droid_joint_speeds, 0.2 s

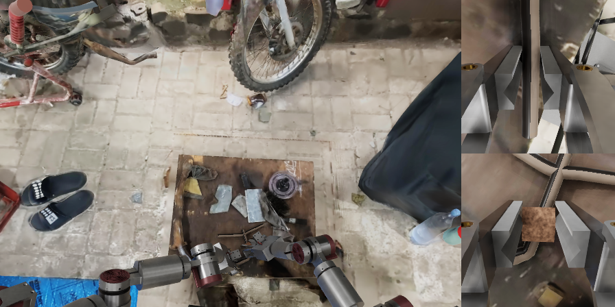R joints 124 -99 -98 -38 20 47 -21, 369 -41 33, 24 40 -89, 64 -75 -17, 27. L joints 48 114 -14 -24 -43 44 -5, 302 3 18, 8 -27 -96, -90 -42 5, 15. Camera 48 2 1450, 43 3 -90, 6 -100 0

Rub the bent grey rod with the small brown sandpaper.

[0.22, -0.01, 0.01, 0.32, 0.07, -0.10, -0.06, 0.73, 0.00, 0.00, 0.00, 0.00, 0.00, 0.00, 0.00, 1.00]
